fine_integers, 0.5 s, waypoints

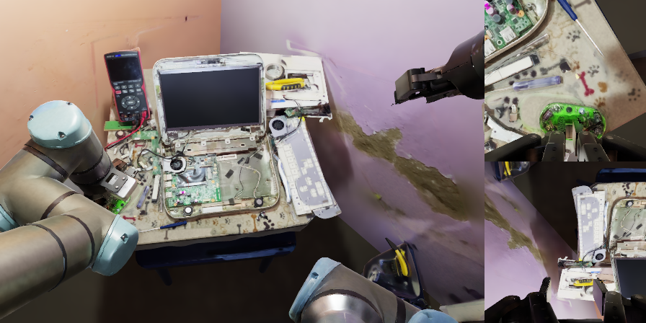R 359 -339 361, 38 0 -93, 0 100 0, 50. L 373 201 23, 0 0 -100, -83 56 0, 10. Camera 71 6 767, 44 -13 -89, -14 -99 8
35890,-33949,36072,-15,27526,61,5036,37331,20138,2253,14698,-27764,61,1026

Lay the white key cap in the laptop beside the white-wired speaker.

35895,-33966,36088,-9,27523,60,4984,37321,20181,8443,14700,-27768,72,7
